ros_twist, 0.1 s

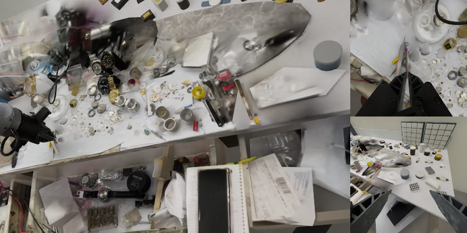R 343 -408 164, 74 29 -61, 37 -93 0, 82. L 447 443 33, 3 2 -100, 65 -76 0, 4. Camera 90 -226 706, 42 35 -84, -5 -91 -41

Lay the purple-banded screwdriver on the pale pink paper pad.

right_twist: {linear: {x: 0.000, y: 0.000, z: 0.000}, angular: {x: 0.00, y: 0.00, z: 0.00}}
right_gripper: {position: 0.082}
left_twist: {linear: {x: 0.003, y: 0.003, z: 0.045}, angular: {x: 0.00, y: 0.00, z: 0.00}}
left_gripper: {position: 0.000}
